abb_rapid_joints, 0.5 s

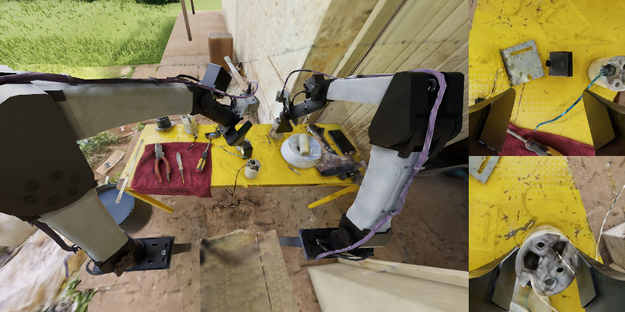R joints 0 126 97 -41 -42 -61, 479 -226 65, 26 66 -71, 93 -37 0, 67. L joints -34 112 88 -29 27 29, 366 -13 130, 19 -68 -71, -95 -30 2, 86. Camera 18 24 515, 54 -5 -84, -5 -100 2
T_ROB_R: MoveAbsJ [-0.5,126.3,97.2,-41.2,-41.7,-61.2], vmax, fine, tool0;
T_ROB_R: g_MoveTo 66.9;
T_ROB_L: MoveAbsJ [-34.4,112.0,88.5,-29.1,26.6,28.9], vmax, fine, tool0;
T_ROB_L: g_MoveTo 85.9;

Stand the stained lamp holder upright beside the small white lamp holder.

T_ROB_R: MoveAbsJ [0.8,126.3,107.2,-49.7,-41.3,-59.5], vmax, fine, tool0;
T_ROB_R: g_MoveTo 25.5;
T_ROB_L: MoveAbsJ [-25.6,109.1,87.2,-31.5,29.0,32.9], vmax, fine, tool0;
T_ROB_L: g_MoveTo 86.6;
